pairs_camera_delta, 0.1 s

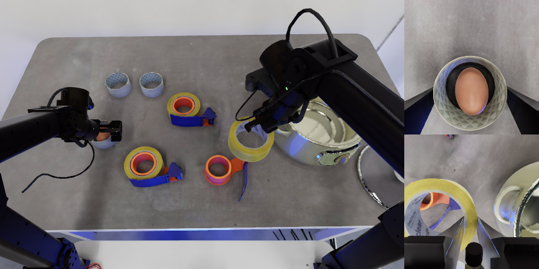R 162 -21 602, -8 38 92, 87 -42 25, 18. L -313 1 762, 0 13 99, 100 -2 0, 89. Camera 687, 0 -51 -86

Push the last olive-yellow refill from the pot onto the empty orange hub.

R: position x=-27 y=+17 z=+14 rotation rx=+0.5 ry=-2.5 rz=-4.2 grip=-18 | L: position x=+0 y=-19 z=-26 rotation rx=+1.2 ry=+0.0 rz=+0.0 grip=+1
